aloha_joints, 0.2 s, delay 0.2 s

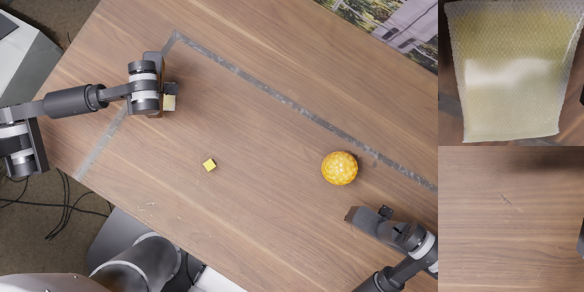R joints -68 75 99 -107 13 131 -7, 483 -427 117, -1 0 -100, 2 -100 0, 80. L joints -115 -96 138 -90 -15 111 8, 499 176 39, -1 0 -100, -87 -49 1, 80. Camera 380 -90 1384, 6 5 -100, 53 -85 -1
[-1.999, -1.677, 2.409, -1.568, -0.267, 1.929, 0.146, 1.00, -1.190, 1.310, 1.735, -1.861, 0.228, 2.287, -0.123, 1.00]

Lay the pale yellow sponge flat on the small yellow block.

[-1.989, -1.667, 2.408, -1.582, -0.267, 1.928, 0.153, 0.99, -1.190, 1.310, 1.735, -1.861, 0.228, 2.287, -0.123, 0.99]
